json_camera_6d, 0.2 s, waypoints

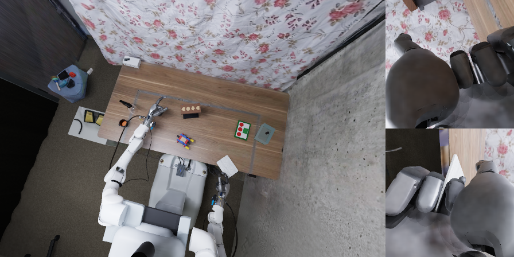R 205 334 1203, -34 -92 20, -60 5 -80, 30, tips -27 -151 234, -26 -189 234, 0 -139 141, 17 -145 132, 34 -150 121. L -189 -174 1208, 98 -21 -6, -14 -81 57, 97, tips -55 117 234, -58 232 229, -8 139 139, 10 147 132, 30 150 125. Camera 1305, 0 -20 -98
{"right": {"position": [0.205, 0.334, 1.203], "rotation": [-0.726, 0.390, 0.566, -0.598, 0.047, -0.800], "gripper": 0.030, "thumb": [-0.027, -0.151, 0.234], "index": [-0.026, -0.189, 0.234], "middle": [0.000, -0.139, 0.141], "ring": [0.017, -0.145, 0.132], "little": [0.034, -0.150, 0.121]}, "left": {"position": [-0.189, -0.174, 1.208], "rotation": [0.169, 0.550, 0.818, -0.143, -0.807, 0.573], "gripper": 0.097, "thumb": [-0.055, 0.117, 0.234], "index": [-0.058, 0.232, 0.229], "middle": [-0.008, 0.139, 0.139], "ring": [0.010, 0.147, 0.132], "little": [0.030, 0.150, 0.125]}}

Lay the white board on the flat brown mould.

{"right": {"position": [0.210, 0.357, 1.214], "rotation": [-0.899, 0.246, 0.362, -0.397, -0.107, -0.912], "gripper": 0.030, "thumb": [-0.027, -0.151, 0.234], "index": [-0.026, -0.189, 0.234], "middle": [0.000, -0.139, 0.141], "ring": [0.017, -0.145, 0.132], "little": [0.034, -0.150, 0.121]}, "left": {"position": [-0.189, -0.174, 1.208], "rotation": [0.169, 0.550, 0.818, -0.143, -0.807, 0.573], "gripper": 0.097, "thumb": [-0.055, 0.117, 0.234], "index": [-0.058, 0.232, 0.229], "middle": [-0.008, 0.139, 0.139], "ring": [0.010, 0.147, 0.132], "little": [0.030, 0.150, 0.125]}}
